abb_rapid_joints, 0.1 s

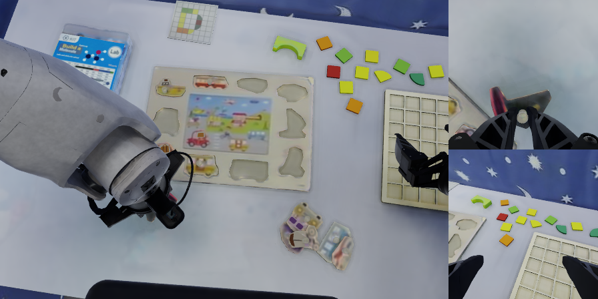R joints -114 -83 124 -133 -10 49 55, 353 -297 132, 77 24 -59, 27 -96 -3, 82. L joints -33 -70 66 -130 -42 24 -20, 245 127 49, -1 0 -100, -75 66 1, 10. Camera 81 -4 794, 33 2 -94, 7 -100 0
T_ROB_R: MoveAbsJ [-114.2,-83.1,123.6,-132.8,-10.1,49.2,54.9], vmax, fine, tool0;
T_ROB_R: g_MoveTo 82.4;
T_ROB_L: MoveAbsJ [-33.3,-70.4,66.2,-129.7,-42.4,24.0,-19.7], vmax, fine, tool0;
T_ROB_L: g_MoveTo 9.9;

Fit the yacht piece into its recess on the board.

T_ROB_L: MoveAbsJ [-33.5,-74.9,65.0,-126.6,-36.9,18.7,-22.5], vmax, fine, tool0;
T_ROB_L: g_MoveTo 0.0;
